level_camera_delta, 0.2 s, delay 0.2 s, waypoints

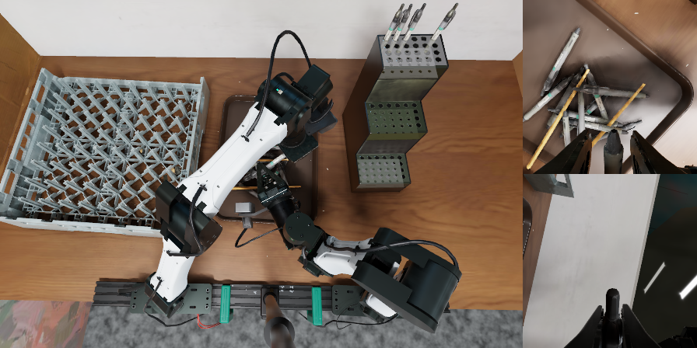R -2 709 267, -42 -1 91, -20 -97 -11, 10. L 73 691 311, 17 98 10, 55 -1 -84, 24. Camera 906, -1 94 34, 100 1 0

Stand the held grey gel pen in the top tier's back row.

R517496502495500509490 L495464497499500501506
